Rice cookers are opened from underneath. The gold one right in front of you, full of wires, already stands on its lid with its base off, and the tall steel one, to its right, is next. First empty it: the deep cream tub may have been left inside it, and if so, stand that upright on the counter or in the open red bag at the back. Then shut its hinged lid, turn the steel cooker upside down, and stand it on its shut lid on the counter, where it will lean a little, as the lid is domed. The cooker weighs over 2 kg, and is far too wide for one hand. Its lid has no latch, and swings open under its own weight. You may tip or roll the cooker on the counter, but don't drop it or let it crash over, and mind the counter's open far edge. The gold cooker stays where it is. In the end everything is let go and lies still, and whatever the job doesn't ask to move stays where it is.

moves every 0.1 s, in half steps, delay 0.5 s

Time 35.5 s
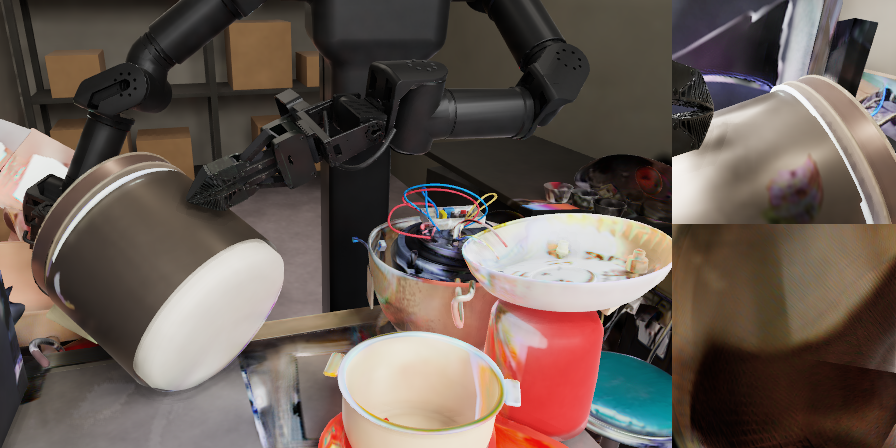C522 R418622455573542447442498419095e408538524 L450561432413535466523591534000e585534492

R516498485497500496500 L538508471e523484494
R534494472493500493500 L544510471
R545492464490500491500 L544510471
R548490462490500489500 L547508466
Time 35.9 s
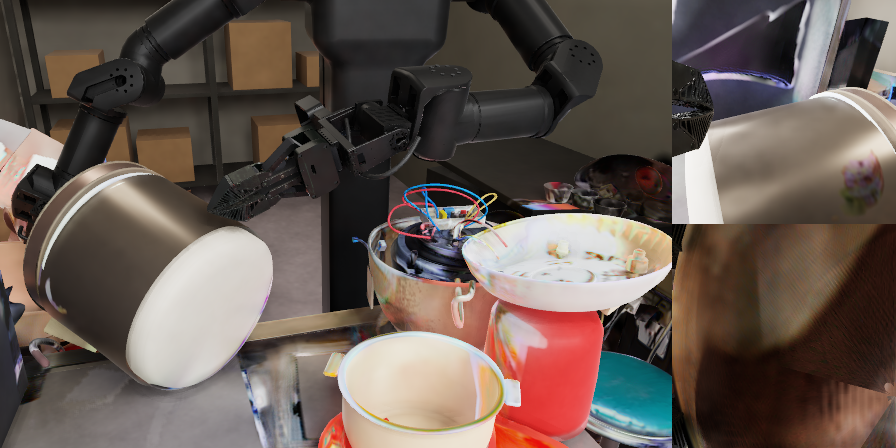C522 R411629459567556451442498418095e406536524 L458562427413535466523591534000e589533492

R550492461492500489500 L547508466
R548492462493500493500 L553510463
R544492462 L555512463
R528490475 L538506471
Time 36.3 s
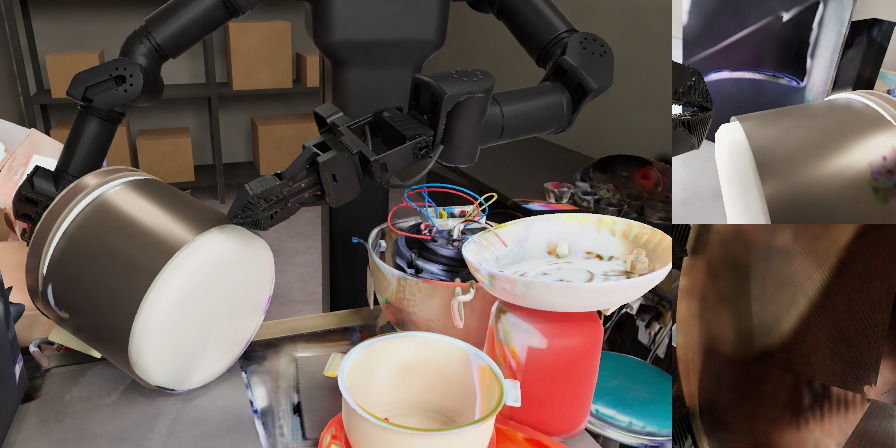C522 R413631458567555451442498418095e406535524 L465564422413535466523591534000e593531492

R495490493 L516508485
R473494507 L502510498
R478496504 L500512500
R485498505500502502500 L494508503
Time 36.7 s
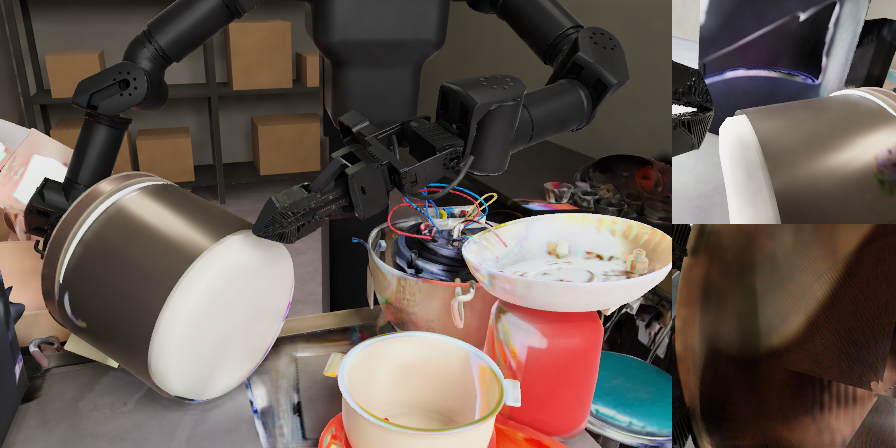C522 R422631452570550449442498419095e408537522 L474566417412535466523591534000e597529492

R483496505501500504500 L493504505
R479496508 L493502505
R483496505 L493502505
R486496500498502502500 L493498505
